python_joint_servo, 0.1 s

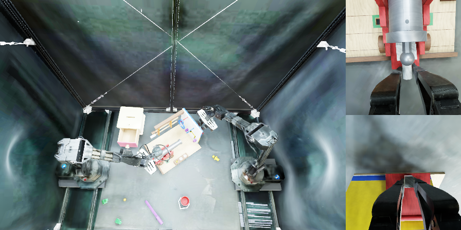R joints -55 14 17 18 59 81, 277 -191 75, -15 21 -97, -81 -59 0, 12. L joints 2 4 38 23 31 -52, 58 112 50, 21 -29 -93, -81 -59 1, 14. Camera -209 9 1248, 44 -1 -90, 2 -100 2
right.servo_j([-0.960, 0.238, 0.300, 0.320, 1.033, 1.408])
right.gripper.move(0.012)
left.servo_j([0.039, 0.071, 0.668, 0.398, 0.547, -0.912])
left.gripper.move(0.014)

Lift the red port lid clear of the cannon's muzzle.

right.servo_j([-0.939, 0.276, 0.314, 0.327, 0.990, 1.414])
right.gripper.move(0.009)
left.gripper.move(0.010)
